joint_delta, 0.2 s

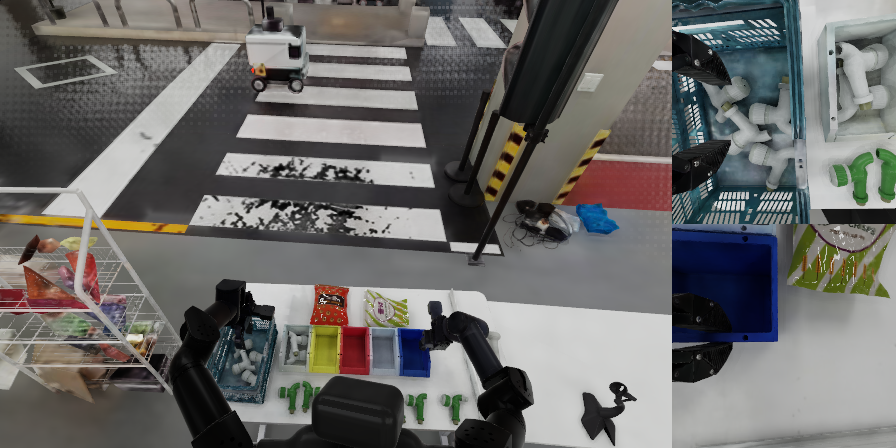R joints -46 -37 43 -62 -87 67 -34, 496 -325 67, 18 0 -98, -2 -100 0, 10. L joints -88 42 -126 -55 23 4 -65, 478 404 122, -20 3 -98, -98 9 20, 67. Camera -100 46 1386, 70 1 -72, 3 -100 1

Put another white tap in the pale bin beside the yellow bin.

R500500500500500500500490 L528476503576497431484499
